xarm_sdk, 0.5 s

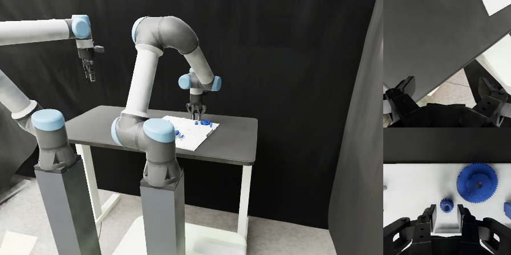R 600 -254 51, 0 0 -100, -19 -98 0, 29. L 330 253 326, 2 1 -100, -67 -74 -3, 85. Camera -807 -576 585, 90 22 -38, 24 -97 -1
right.set_servo_cartesian([600.2, -253.8, 51.4, 179.8, 0.1, -11.2])
right.set_gripper_position(293)
left.set_servo_cartesian([330.3, 253.2, 326.4, -178.5, -0.4, -41.9])
left.set_gripper_position(850)

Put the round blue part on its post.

right.set_servo_cartesian([600.7, -254.3, 46.1, 179.8, 0.0, -10.7])
right.set_gripper_position(291)
